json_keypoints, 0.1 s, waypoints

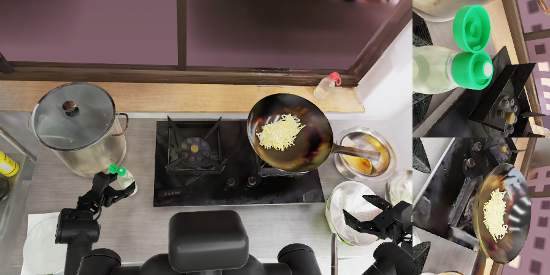R 269 -551 332, 71 39 -58, 49 -87 1, 95. L 427 273 141, 66 -47 -58, -57 -82 1, 60. Camera 0 37 1347, 46 -7 -89, -3 -100 7
{"right": {"points": [183.2, -598.4, 402.2, 240.3, -501.4, 331.5, 296.7, -601.2, 333.0]}, "left": {"points": [346.9, 329.9, 210.4, 403.6, 240.6, 140.9, 449.6, 306.3, 140.4]}}

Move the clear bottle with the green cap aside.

{"left": {"points": [310.8, 322.6, 248.4, 380.2, 249.7, 180.0, 402.9, 282.7, 179.6]}}
